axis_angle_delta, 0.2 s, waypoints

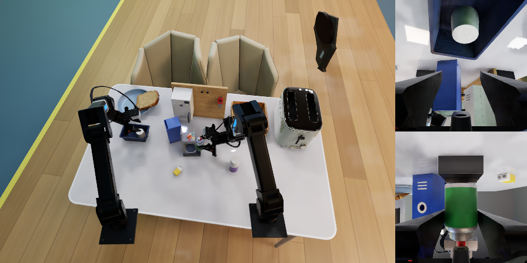R 383 -39 86, 5 91 -41, -100 6 0, 47. L 495 274 102, 7 -63 -77, 99 10 1, 54. Camera -191 -28 1101, 54 0 -84, -4 -100 -3

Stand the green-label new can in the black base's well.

right position: 0.1 0.1 -0.3; rotation: 0.52 0.39 0.76 0.3; gripper: 0.2
left position: 0.0 0.0 0.0; rotation: 0.30 0.26 -0.92 0.1; gripper: 5.5
